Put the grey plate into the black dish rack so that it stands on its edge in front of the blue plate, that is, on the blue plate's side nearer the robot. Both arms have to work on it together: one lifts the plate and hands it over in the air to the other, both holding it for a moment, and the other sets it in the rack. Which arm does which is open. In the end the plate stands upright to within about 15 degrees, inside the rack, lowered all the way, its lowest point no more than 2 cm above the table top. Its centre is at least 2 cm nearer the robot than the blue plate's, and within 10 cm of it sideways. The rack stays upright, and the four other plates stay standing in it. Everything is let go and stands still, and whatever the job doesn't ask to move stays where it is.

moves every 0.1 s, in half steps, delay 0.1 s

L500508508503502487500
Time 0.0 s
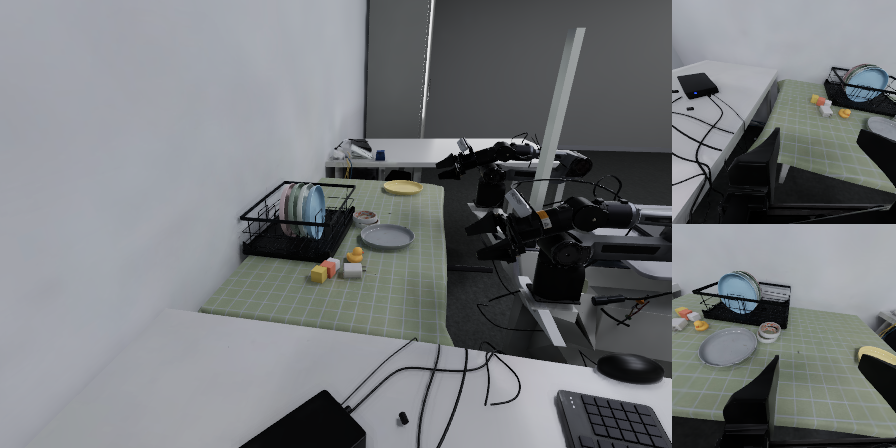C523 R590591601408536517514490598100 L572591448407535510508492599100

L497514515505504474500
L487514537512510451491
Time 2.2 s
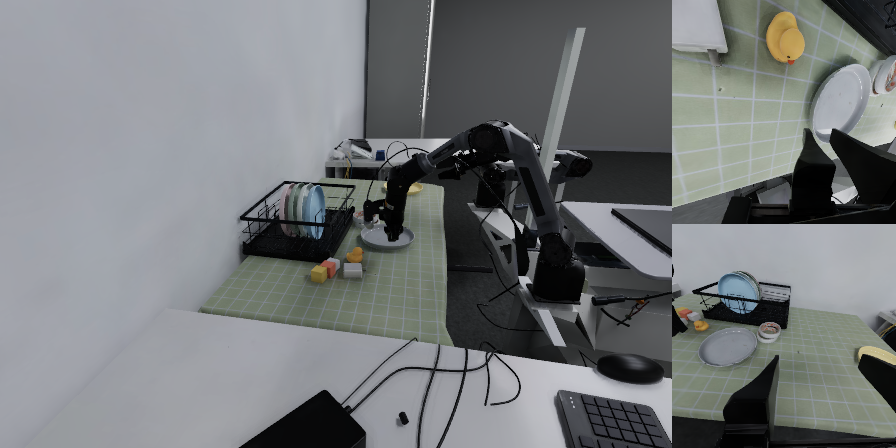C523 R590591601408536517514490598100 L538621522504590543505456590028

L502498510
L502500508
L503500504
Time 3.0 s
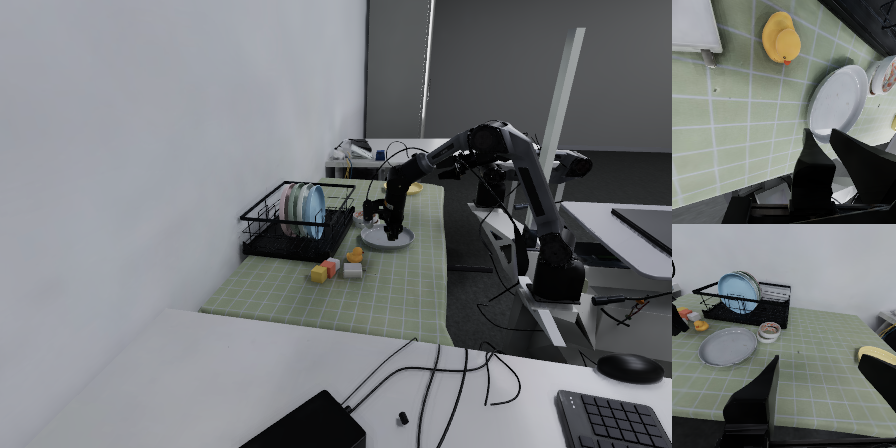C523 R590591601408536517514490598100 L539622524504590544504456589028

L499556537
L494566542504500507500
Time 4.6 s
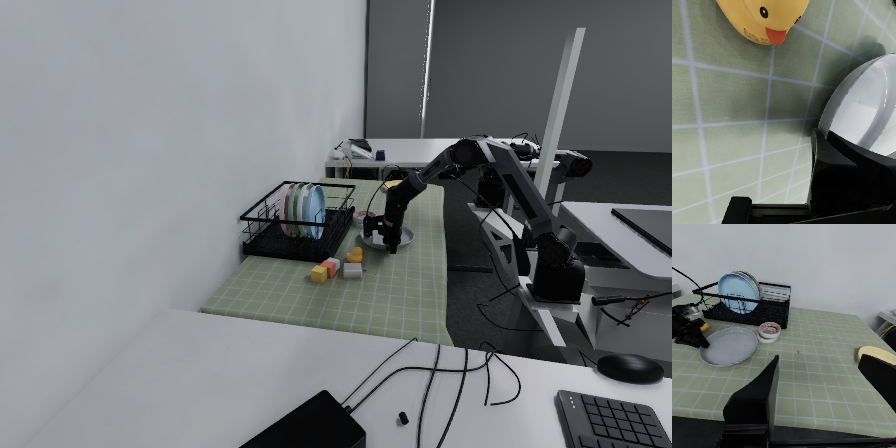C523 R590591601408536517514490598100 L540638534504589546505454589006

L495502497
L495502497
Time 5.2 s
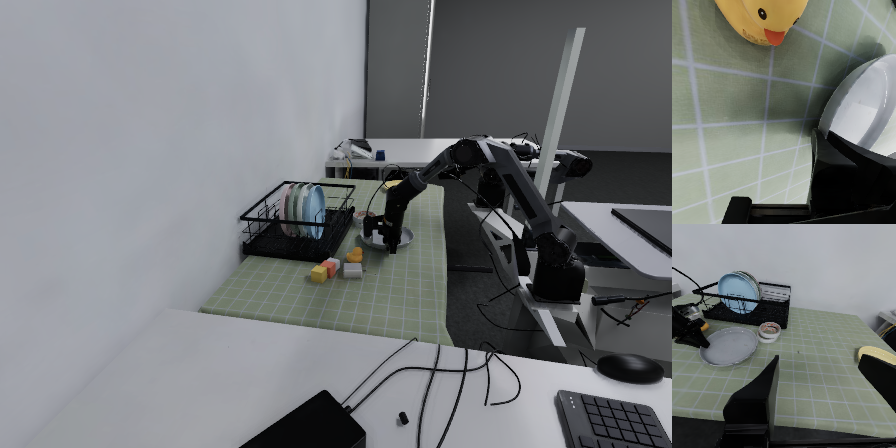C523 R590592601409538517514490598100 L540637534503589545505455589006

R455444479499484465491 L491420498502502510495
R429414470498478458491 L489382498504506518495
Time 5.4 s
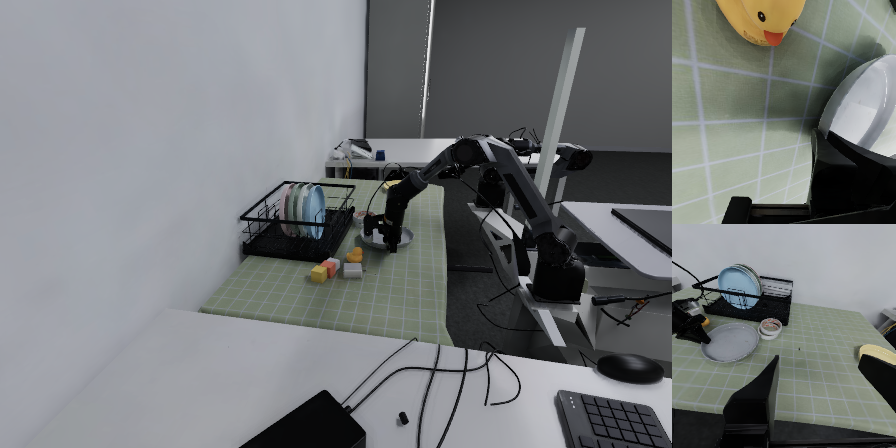C523 R588589600412546514510489599096 L539635533501590544506456590006

R403402465498474460486 L482356500508508531495
R390408461499474464490 L479348498510510541495
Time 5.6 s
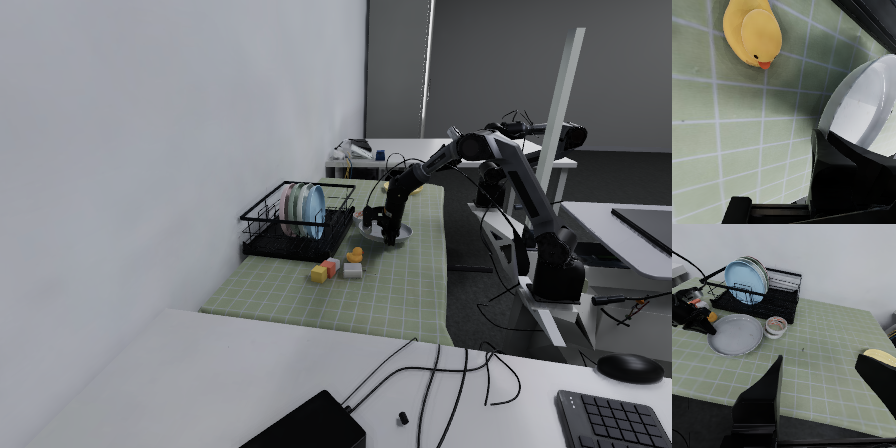C523 R580579597418556507501488599087 L536625533494589545511456589006

R383424456498472468486 L470352494510512551495
R379434455498474470490 L460358494510514557495
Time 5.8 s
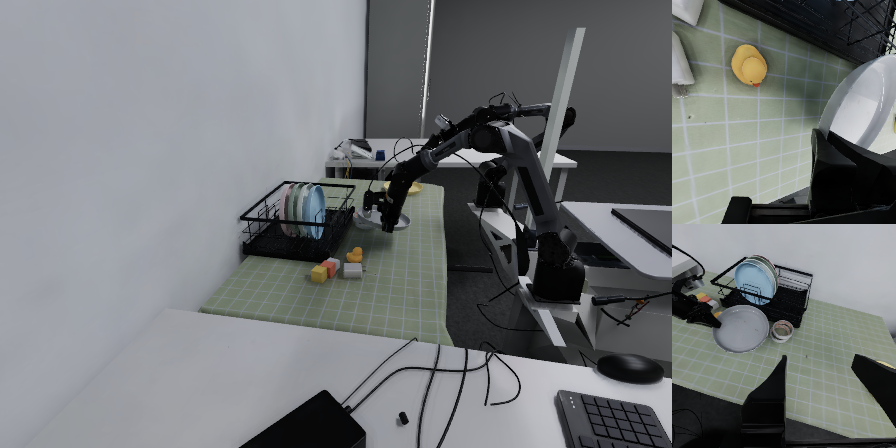C523 R570572594423564502493489599078 L533614532484587547519456588005

R376444450499472474486 L447360492510514559495
R374452444497472476490 L441362490510514561495
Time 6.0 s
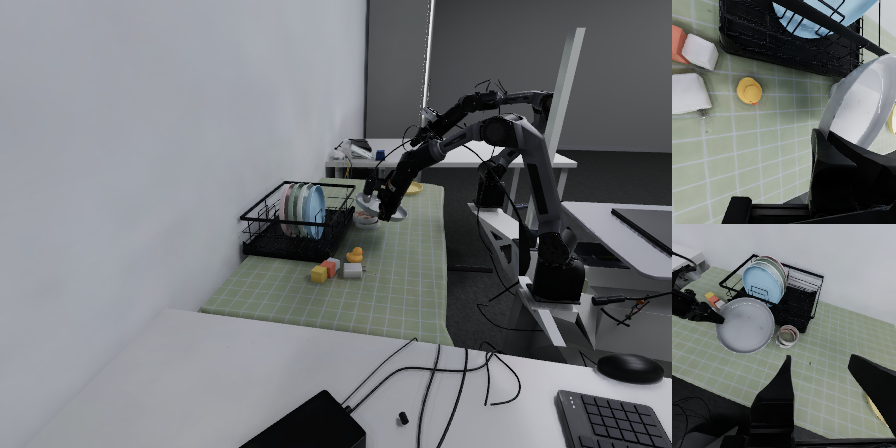C523 R562568592427568497487490599071 L530607532475584549527458587005

R373466438498470478486 L440370488510514557495
R372476432498468478490 L440376484509512553495
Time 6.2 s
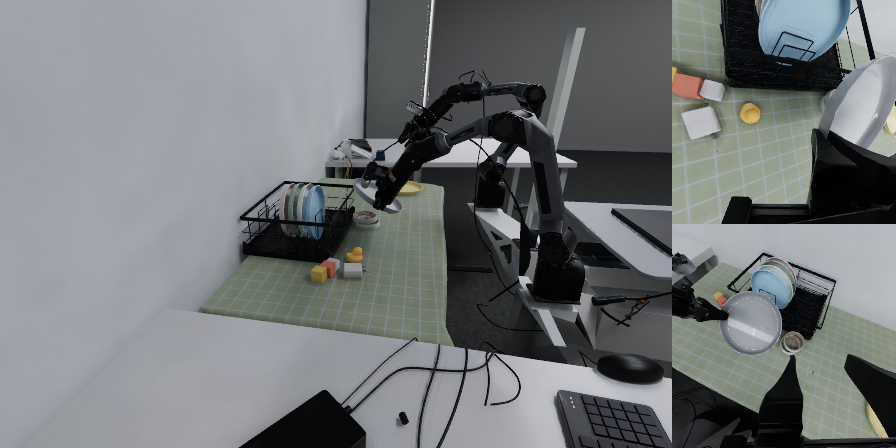C523 R548563586434574490476492597059 L524596531461576553541463583005

R380486431496468482486 L454400487508508539495
R388496431497470484490 L468418492509504527495
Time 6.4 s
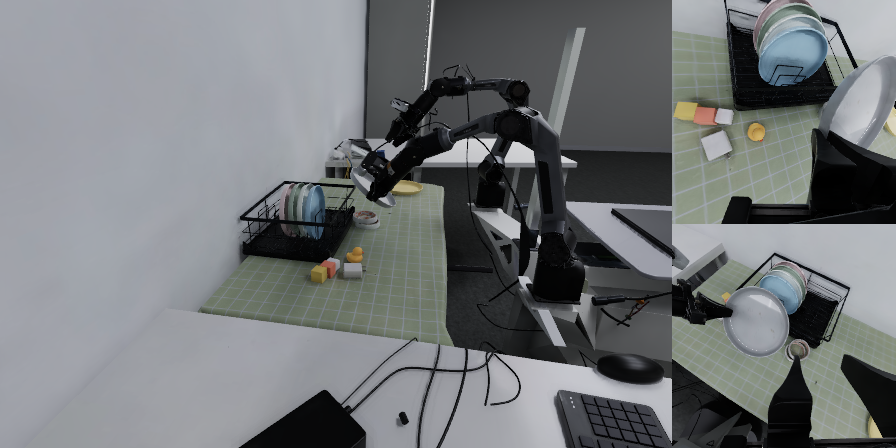C523 R537561581439578484467494594050 L520590529454571554548469582005

R419508445498478490487 L484438499511500514495
R447516460498484492491 L492448502510500508495
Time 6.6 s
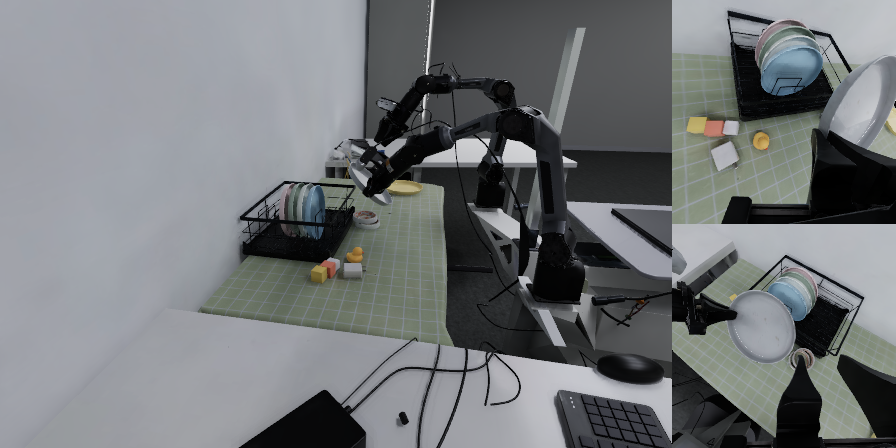C523 R529562576443579479461496592041 L518588529452569555550470581005

R475512477499492496495 L495454503509498506495
R489506486 L496454503509498504495
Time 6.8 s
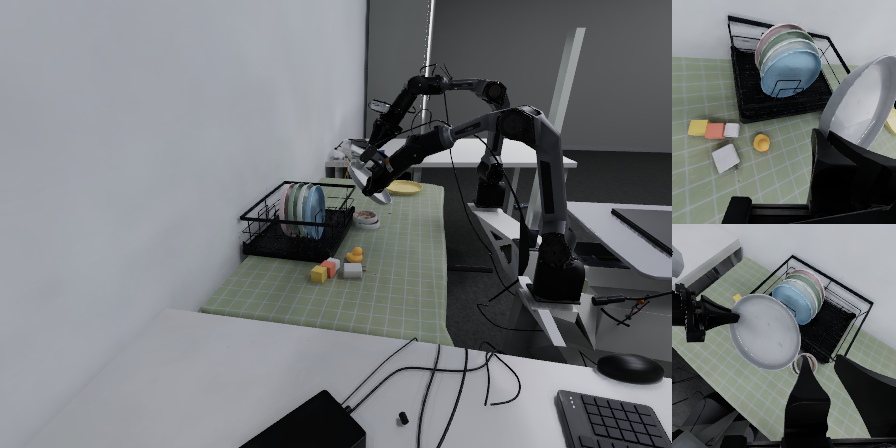C523 R527563575444580478459496591037 L518588529452569555551470581005

R496502491 L496456503509498504495
R497500495 L496456503509498504495
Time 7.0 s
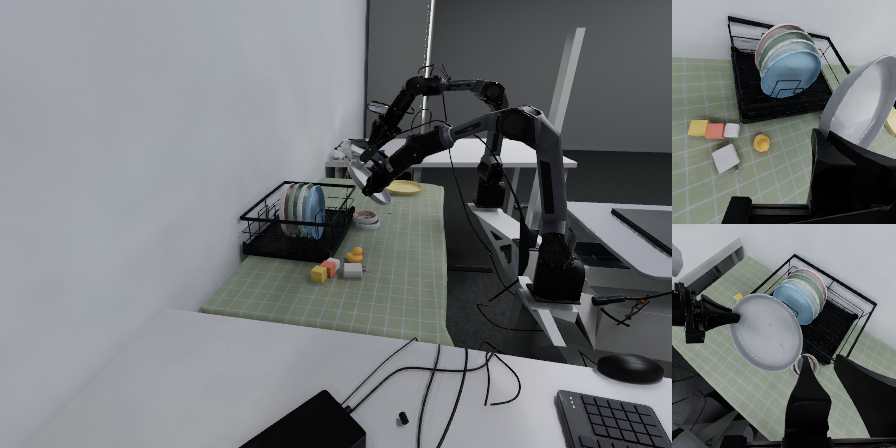C523 R526564574445580478458496591037 L518587529452568555551470581005

R497500495 L498464502509498502495
R497500495 L500480502
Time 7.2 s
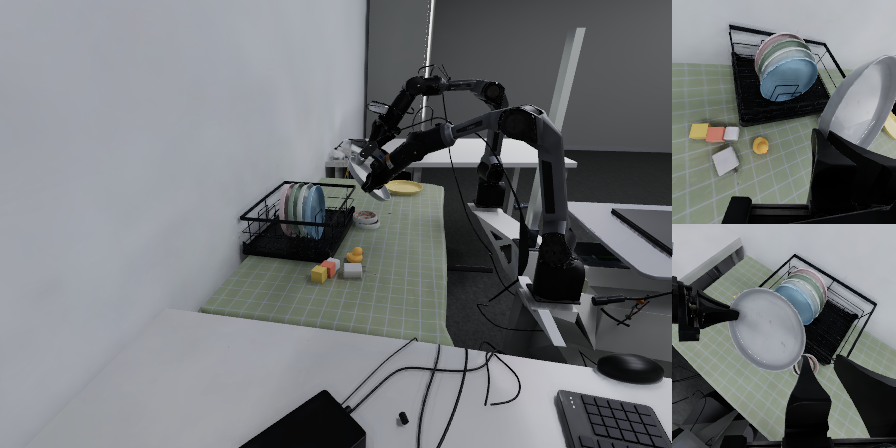C523 R526563574445580478458496591037 L517583529450566557551469580005

R497500496 L502494500
hold
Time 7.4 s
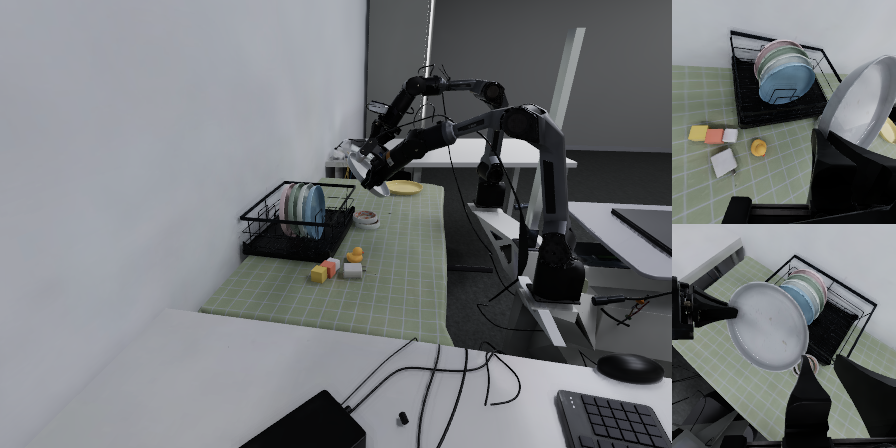C523 R526563574445580478458496591037 L517582530450565557550467580005

hold
hold
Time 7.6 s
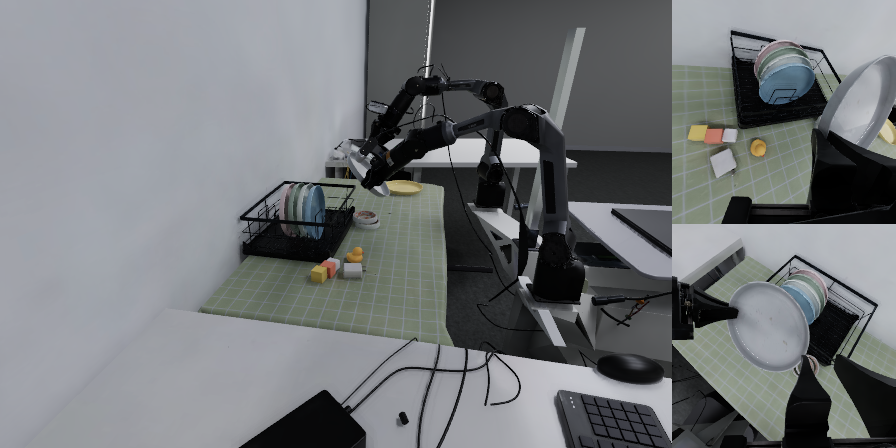C523 R526563573445580477458497591037 L517582530450565558550467580005

hold
hold
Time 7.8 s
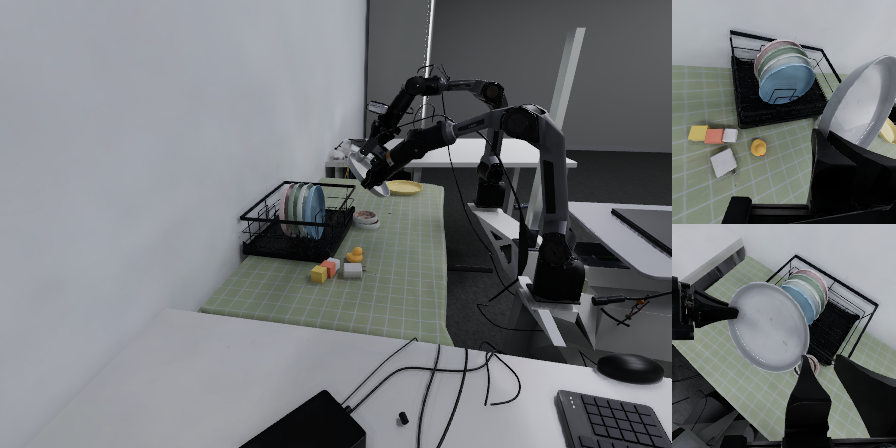C523 R526563573445580477457497590037 L517582530450565558550468580005

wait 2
R488510492498498500500
R477522486496496503500
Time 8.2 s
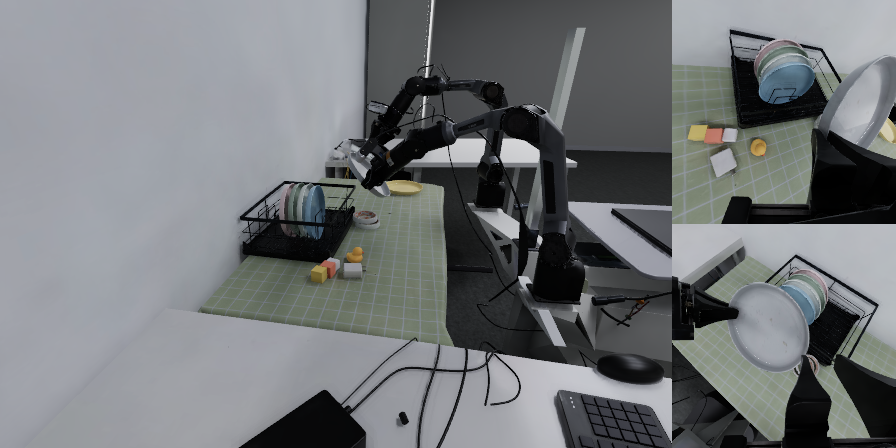C523 R525564573445581477457497590037 L517582530450565558550467580005

R465536480495494503500
R457544478495494507500
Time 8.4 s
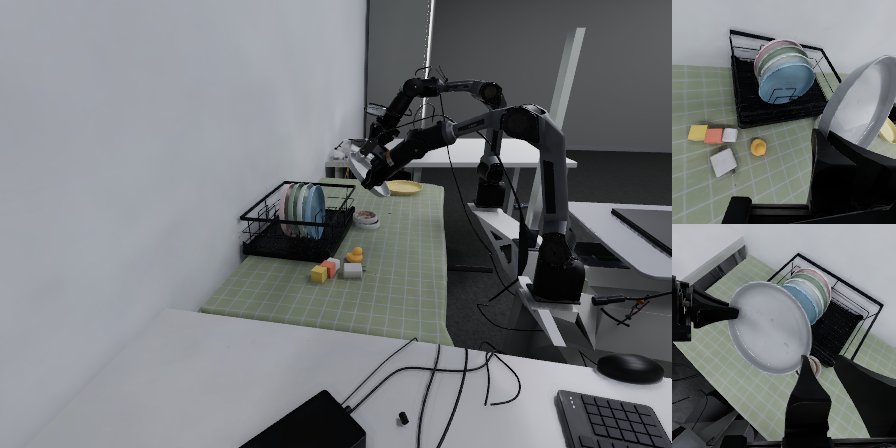C523 R523566572446580475455498590037 L517582530450565558550467580005

R459544480497498505500
R466544482
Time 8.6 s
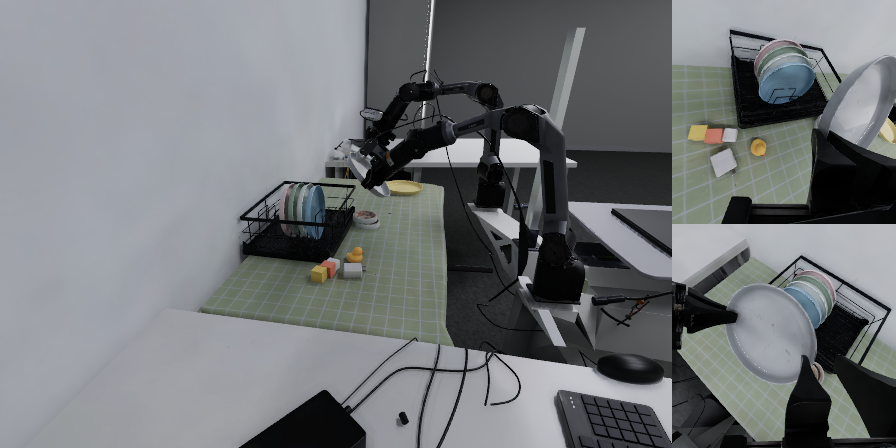C523 R520570570445579473454499589037 L517582530450565558550467580005

R475534489
R482522493
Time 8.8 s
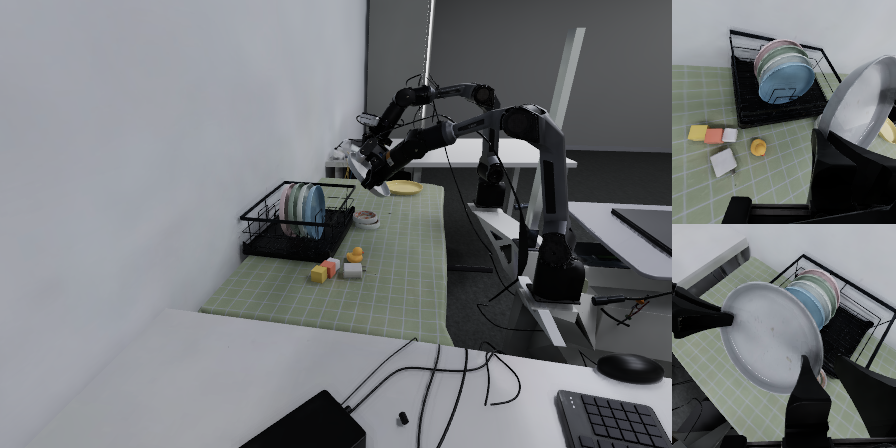C523 R517573568446579473454499589037 L517582530450565558550467580005

R491512498498502502464
R496506499498502502464
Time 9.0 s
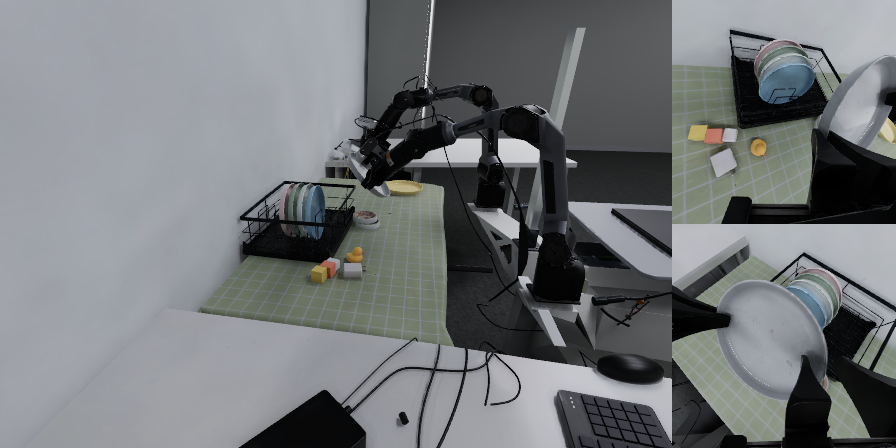C523 R517575568446579473454499589021 L517582530450565558550467580005

R498504500498502502480
R498504500
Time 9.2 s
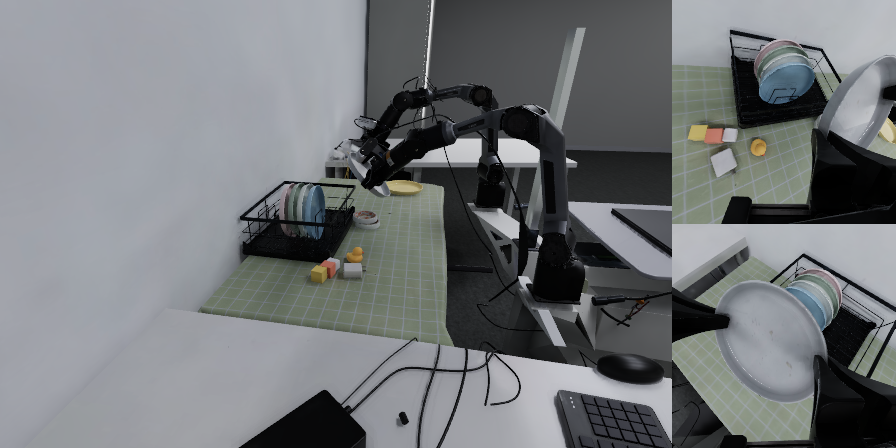C523 R516575568445579473453498588004 L517582529450565558550467580005

hold
hold
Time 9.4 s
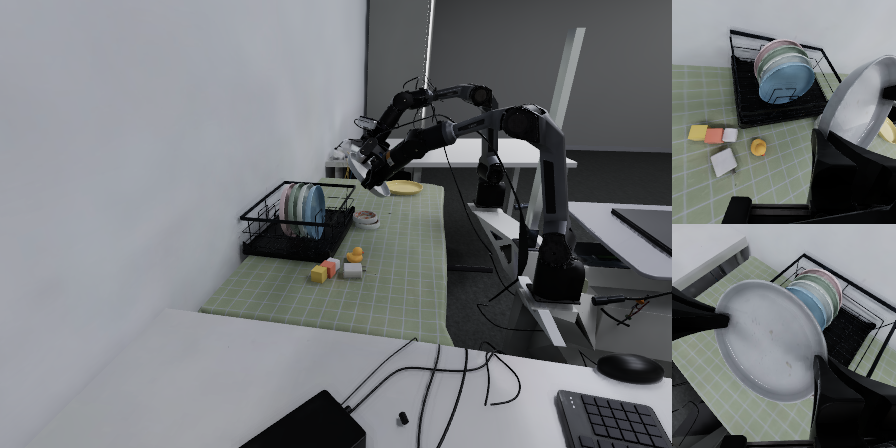C523 R516575568445579473453498588004 L517582529450565558550467580005

hold
hold
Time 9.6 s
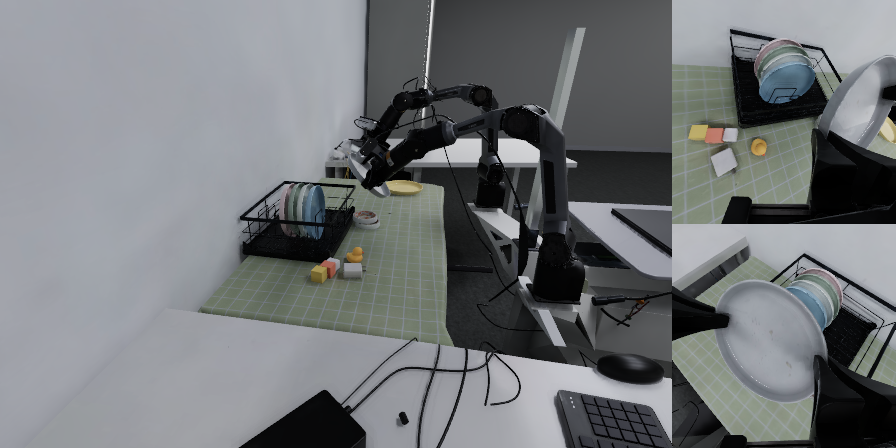C523 R516575568445579472454499589004 L517582529450565557550468580005

hold
hold
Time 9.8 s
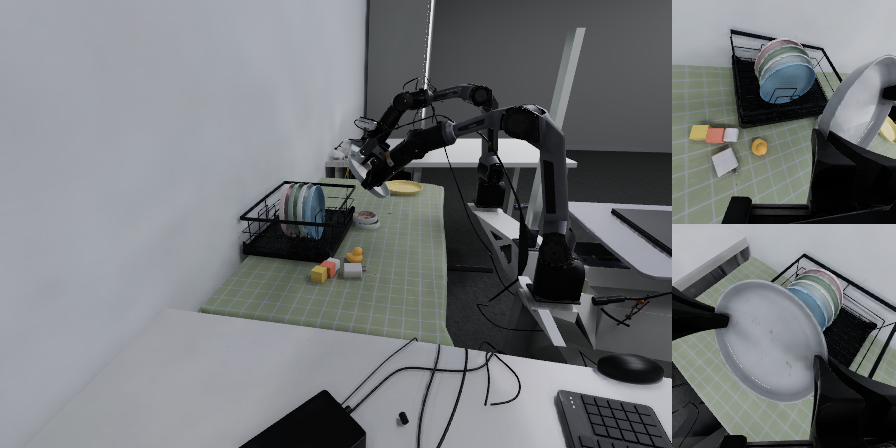C523 R516575568445579472454499589004 L517582529450565557550468580005

hold
L498498502500500500531
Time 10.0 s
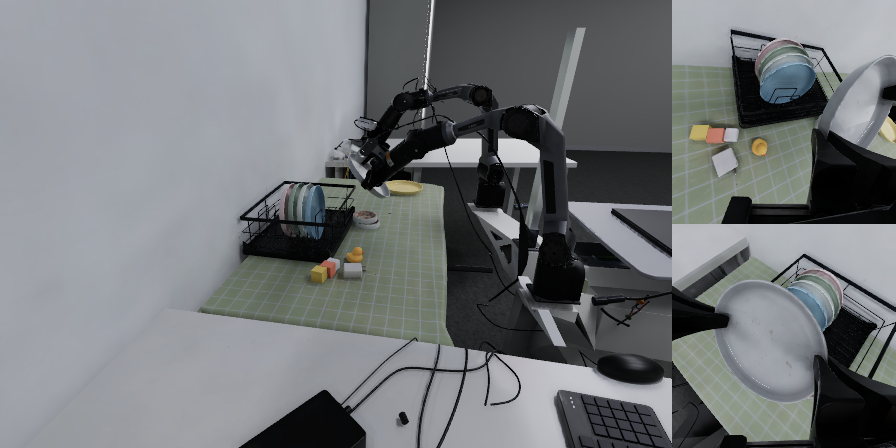C523 R516575568445579472454498589004 L517582529450565557550468580005

L498498502500500500531
L500500502500500500521
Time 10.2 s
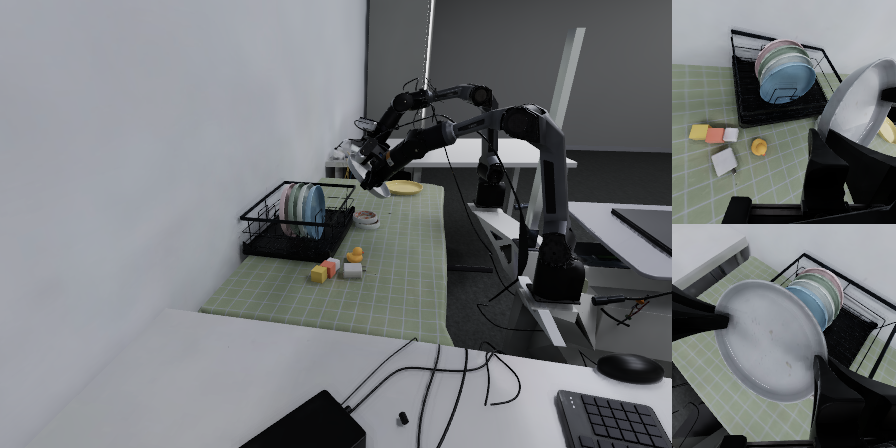C523 R517576568446579472454499589004 L517582529450565558549467580031

R498492500
R498492500 L500506500
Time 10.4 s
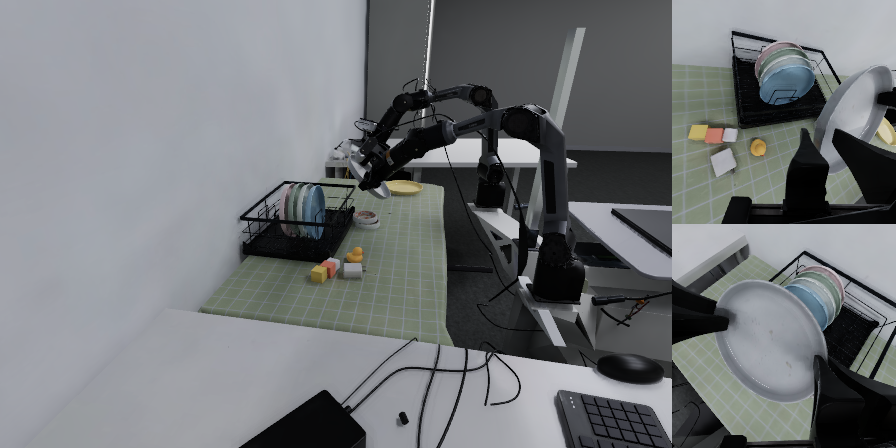C523 R517576568446579473454499589004 L517581529450564558549466580035

R498492500 L500506500
R498492500 L500506500
R498492500 L511490485
R498494500 L521474471
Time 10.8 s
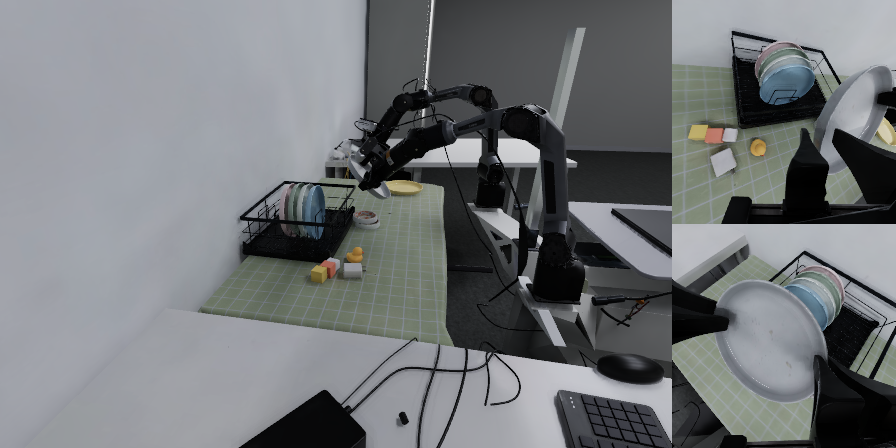C523 R517576568446579473454499589004 L517581529450564558549466580035

R498494500 L537450433496498503500
R500494500 L551438402494494501500
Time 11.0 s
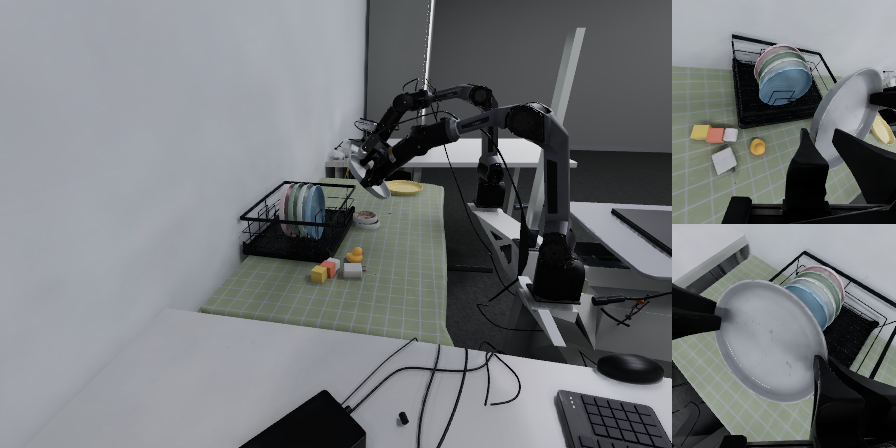C523 R517576568446579473454499589004 L520576526449563558550466580035

R493484493511490502497 L557442376493490504500
R487476488521482502497 L558452366491486504500
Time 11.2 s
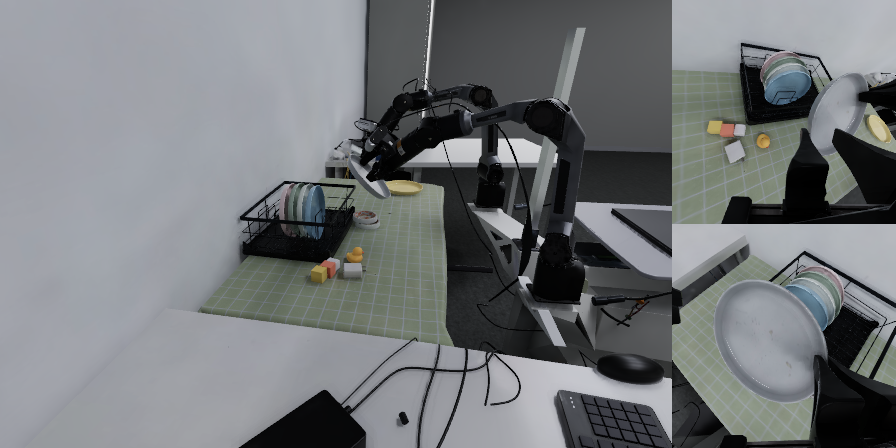C523 R516576568445579473454499589004 L523571519447563557549468581035

R477466486544472503497 L559472359491482504500
R472468483564464501497 L563486359488478502500
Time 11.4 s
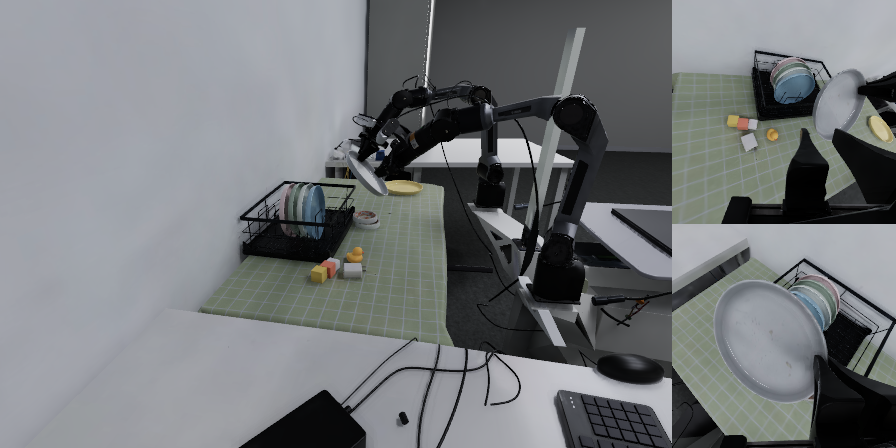C523 R513571566444579475448490585004 L529564505442562553546471584035

R463470491578466504497 L567500358489476504513
R459472500583472508497 L571510357487474505513
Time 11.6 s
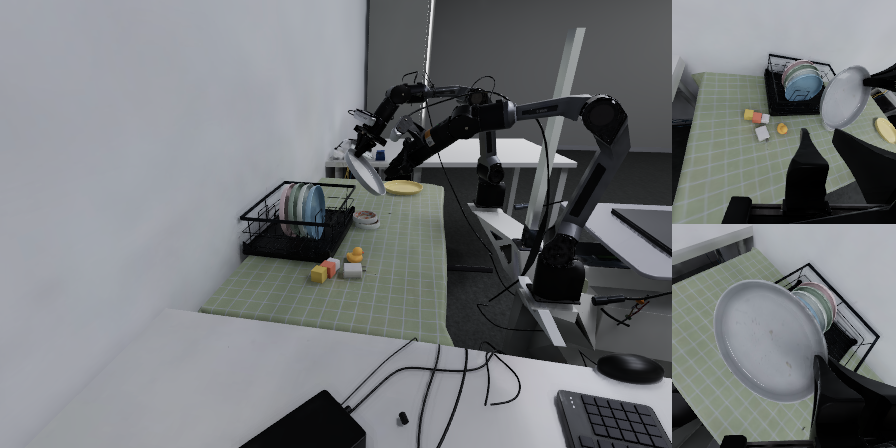C523 R510567564444582485440473575004 L534562493437561547540474588041

R456476505586480513497 L574522361487472505519
R452476506587484517497 L576532364487470505514
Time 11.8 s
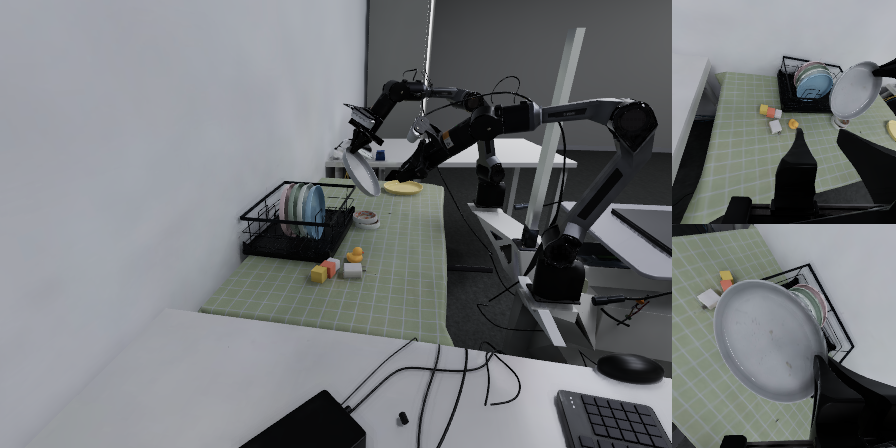C523 R506564563441581499436454562004 L540562482431561540534478591054

R451476498586490521497 L582544369485468505519
R449474490585492526497 L584554373485468505514
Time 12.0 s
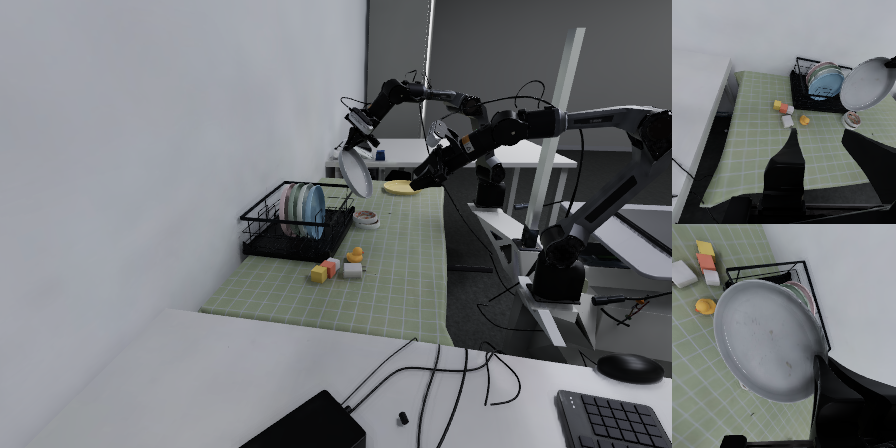C523 R501562562436575514437437546004 L546564471426560532526482595067

R452478473582490532497 L581562386485468505519
R454480456581488539497 L577568399484470503514
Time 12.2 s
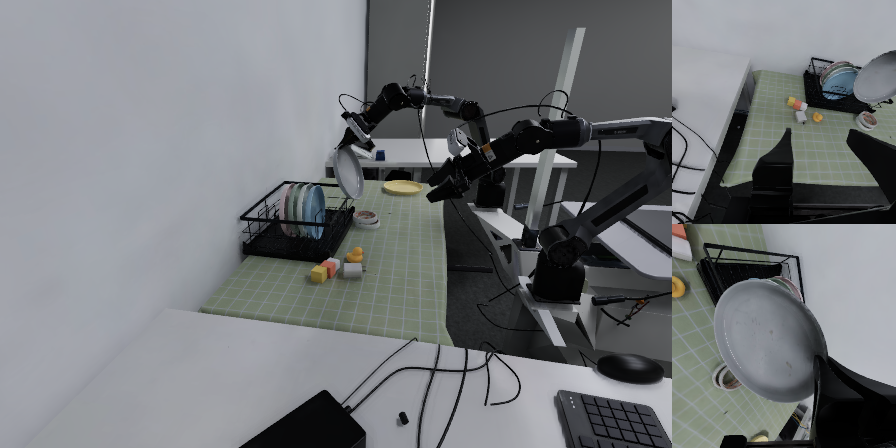C523 R498560560431568524440427533004 L551567463423559524519485597076

R460490435572482541497 L558558425488476500519
R464500415565474540497 L540546447492482500514
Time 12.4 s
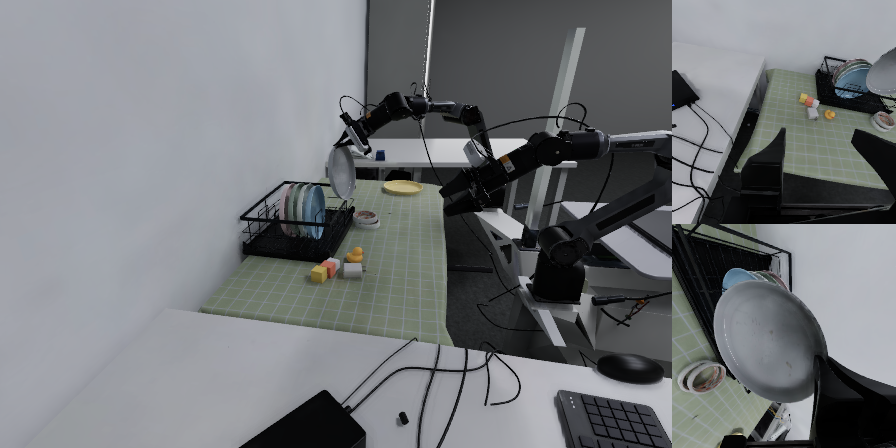C523 R494559554421550535450414509004 L559572453419557514511491599093

R477510427549476531497 L521528471496490499506
R486514444535480521497 L511520485497496496500
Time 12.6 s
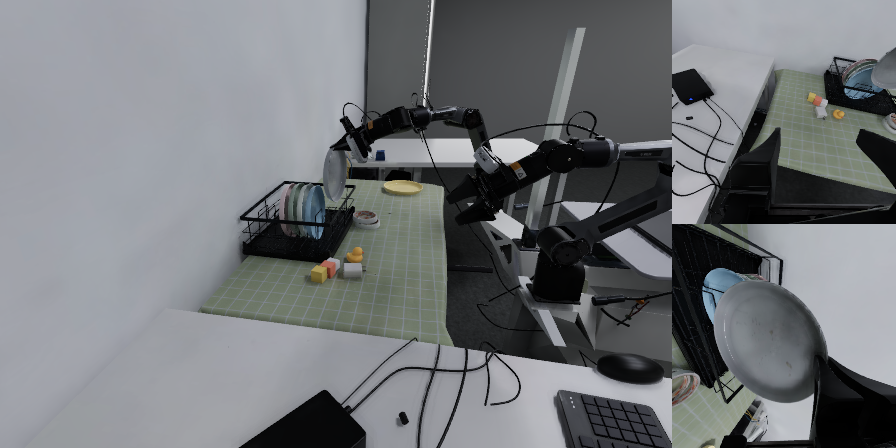C523 R492560545414537534458410492004 L561573451418556511507491599099

R494506471521490512497 L505514493
R497500496513498505497 L504512497
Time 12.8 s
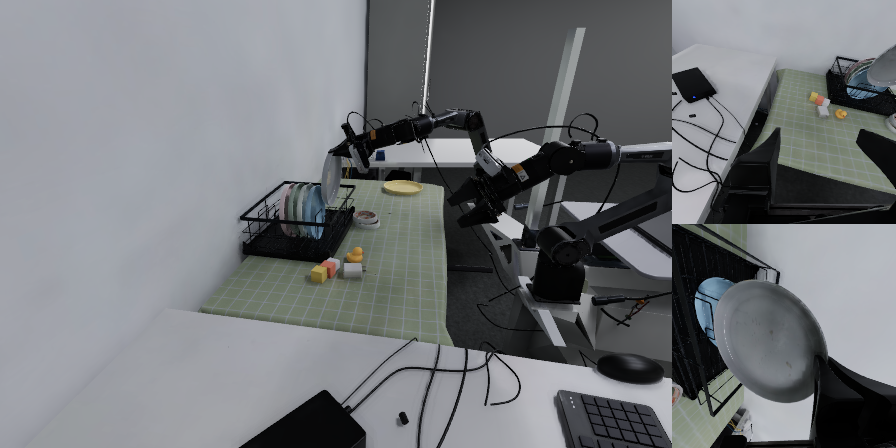C523 R491561541411532531462409486004 L561573450418556510507492599099

R500496508509502504497 L504514499
R500498510509502502497 L504514499
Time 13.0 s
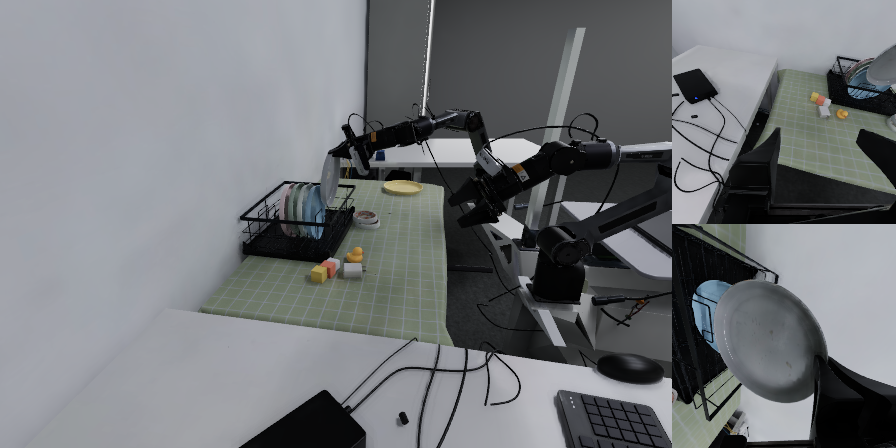C523 R491561541410532531463408486004 L561574450418556510506492599099

R500498510509502502497 L504512499
R500498510509502502497 L502508500
